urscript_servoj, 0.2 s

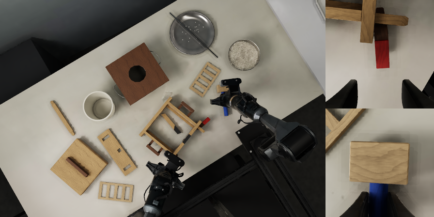R joints 9 91 -28 -4 16 36, 260 -272 25, 30 -1 -95, -40 -91 -12, 16. L joints -47 79 -41 -5 50 13, 125 99 85, 3 -12 -99, -90 -43 3, 41. Camera 247 52 1331, 8 -5 -100, -52 -86 0
servoj([0.1543, 1.5823, -0.4930, -0.0694, 0.2745, 0.6291]) # right
rq_move(213) # right
servoj([-0.8270, 1.3766, -0.7116, -0.0908, 0.8645, 0.2252]) # left
rq_move(151) # left

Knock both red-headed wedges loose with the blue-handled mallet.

servoj([0.1534, 1.5928, -0.4754, -0.0805, 0.2520, 0.6414]) # right
rq_move(253) # right
servoj([-0.8462, 1.3846, -0.7261, -0.0730, 0.8507, 0.2492]) # left
rq_move(153) # left
